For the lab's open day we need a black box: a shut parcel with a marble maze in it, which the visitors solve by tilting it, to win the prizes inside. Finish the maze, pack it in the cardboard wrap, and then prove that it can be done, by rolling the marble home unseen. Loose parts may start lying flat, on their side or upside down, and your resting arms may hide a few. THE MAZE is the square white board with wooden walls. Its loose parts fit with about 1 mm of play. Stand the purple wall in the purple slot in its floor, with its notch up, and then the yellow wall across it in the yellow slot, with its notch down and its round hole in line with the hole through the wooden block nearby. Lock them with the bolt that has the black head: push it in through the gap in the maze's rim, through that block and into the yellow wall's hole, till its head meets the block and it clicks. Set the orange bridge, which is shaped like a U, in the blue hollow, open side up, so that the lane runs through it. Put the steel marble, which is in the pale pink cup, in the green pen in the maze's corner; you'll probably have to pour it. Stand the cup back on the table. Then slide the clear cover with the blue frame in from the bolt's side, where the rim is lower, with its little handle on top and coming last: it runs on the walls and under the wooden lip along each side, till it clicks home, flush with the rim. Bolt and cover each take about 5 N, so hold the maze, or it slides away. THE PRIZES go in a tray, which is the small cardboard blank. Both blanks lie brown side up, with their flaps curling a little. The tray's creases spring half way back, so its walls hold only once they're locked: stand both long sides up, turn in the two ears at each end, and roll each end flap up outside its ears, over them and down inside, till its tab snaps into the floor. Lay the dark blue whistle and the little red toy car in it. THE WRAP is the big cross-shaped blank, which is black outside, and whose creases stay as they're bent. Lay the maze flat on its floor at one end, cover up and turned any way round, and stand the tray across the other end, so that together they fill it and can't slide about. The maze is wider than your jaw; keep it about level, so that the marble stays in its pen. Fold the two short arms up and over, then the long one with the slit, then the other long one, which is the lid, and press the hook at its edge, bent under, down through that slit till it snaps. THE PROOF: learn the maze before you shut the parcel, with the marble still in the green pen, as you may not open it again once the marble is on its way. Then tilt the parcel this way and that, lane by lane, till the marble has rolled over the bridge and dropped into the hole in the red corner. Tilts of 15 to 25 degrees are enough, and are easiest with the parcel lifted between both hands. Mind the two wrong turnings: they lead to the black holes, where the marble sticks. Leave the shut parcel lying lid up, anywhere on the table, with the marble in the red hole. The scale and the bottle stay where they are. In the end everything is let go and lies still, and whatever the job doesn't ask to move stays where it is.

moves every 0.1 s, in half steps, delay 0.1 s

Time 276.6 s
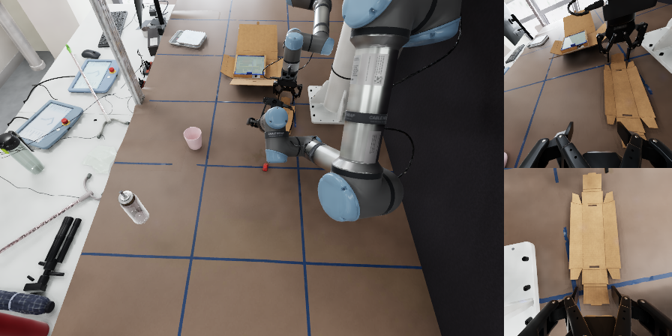C555 R540754526496598483403500522069 L508742474487579559596526487087

R500502502500500500460
R500500502500500500460
hold
R500500500500500500460
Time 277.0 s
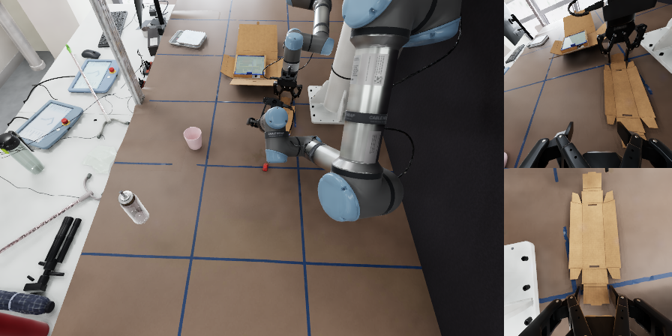C555 R540754527496598483403500522054 L508742474487579559596526487087

R500498500500500500460
R500498498500500500460
R500498498500500500460
hold
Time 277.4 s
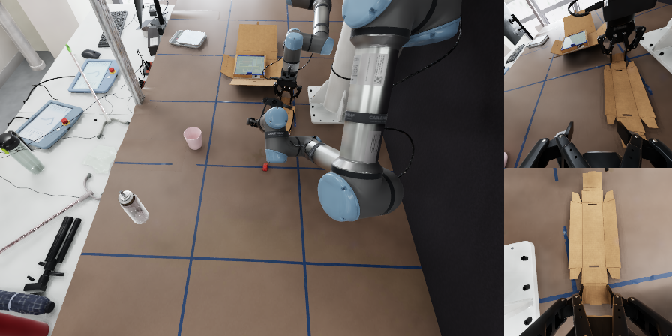C555 R540754527496598483403500522048 L508742474487579559596526487087

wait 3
R490498492
R479500487
R477500487
R467502487500498500490
R463502483
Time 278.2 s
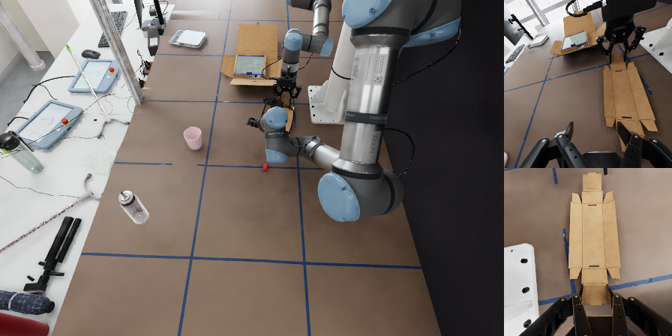C555 R539754526496598483403500522048 L508742474487579559596526487087

R467502485
R463502483500496500490
R461502484
R467502485
